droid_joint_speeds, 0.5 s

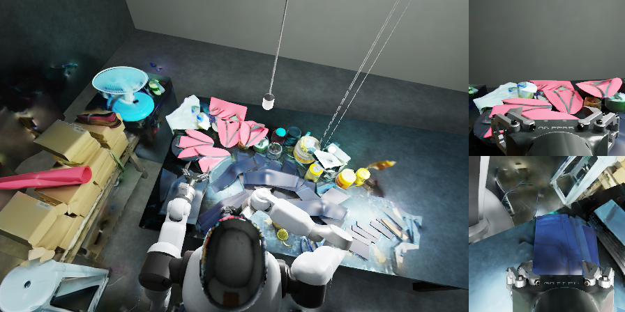R joints -31 58 -39 102 -21 4 -62, 300 68 41, -14 58 -80, 58 71 40, 84. L joints 84 -77 -34 -116 -11 25 5, 548 226 200, 96 -14 -24, -15 -99 -2, 102. Camera -81 1 1346, 52 4 -86, 9 -100 1

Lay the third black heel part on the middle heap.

[0.03, -0.03, 0.02, 0.09, 0.04, -0.07, -0.07, 0.31, 0.00, 0.00, 0.00, 0.00, 0.00, 0.00, 0.00, 0.00]
